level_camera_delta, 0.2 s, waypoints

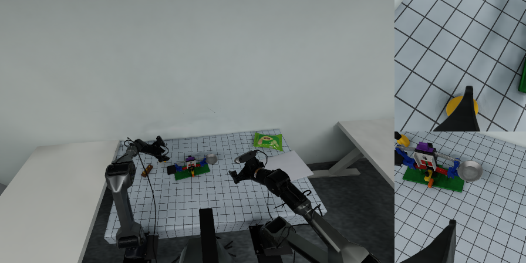R 176 659 352, -31 73 61, 89 0 46, 91. L -235 873 571, 51 82 24, 52 -8 -85, 68. Camera 984, -2 75 66, 100 3 0

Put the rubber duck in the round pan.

R503499499500501500501 L467523506505509511499
